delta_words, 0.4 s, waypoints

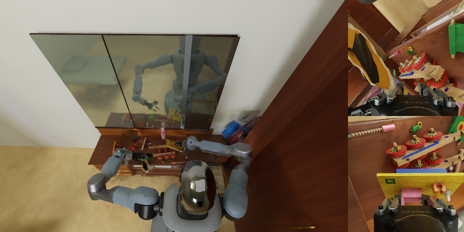R 22 1184 671, -40 80 44, -87 -48 8, 40. L -210 1224 579, 87 44 22, -45 55 70, 29. Camera 1340, 0 75 66, 100 0 0

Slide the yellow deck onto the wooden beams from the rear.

R right 31 down 20 away 6 tipaway 16 ccw 3 tipright 17 close 40 L left 7 down 2 away 13 tipaway 9 cw 13 tipleft 15 open 1
